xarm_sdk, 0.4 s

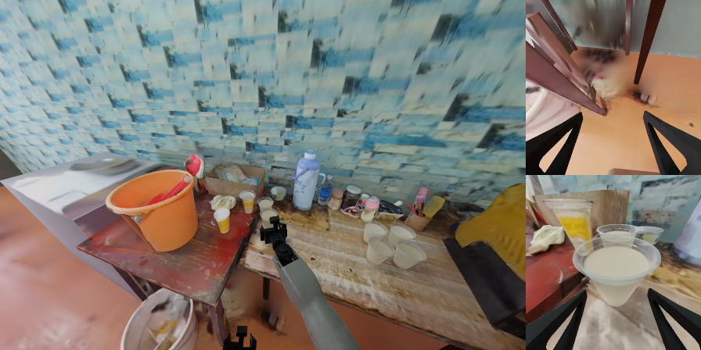R 702 19 45, 95 21 -23, 22 -98 0, 88. L 376 162 -301, 79 10 -61, 1 -99 -14, 90. Base. Camera 148 60 657, 88 0 -48, 0 -100 0
right.set_servo_cartesian([702.1, 19.2, 45.1, 179.1, -76.8, 13.6])
right.set_gripper_position(827)
left.set_servo_cartesian([375.8, 161.7, -301.1, -167.2, -51.3, -9.2])
left.set_gripper_position(846)
base.move(0.0, 0.0, 0.0)

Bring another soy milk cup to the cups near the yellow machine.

right.set_servo_cartesian([715.4, 18.1, 41.6, 178.0, -77.0, 14.7])
right.set_gripper_position(747)
left.set_servo_cartesian([375.7, 161.7, -301.1, -167.2, -51.3, -9.2])
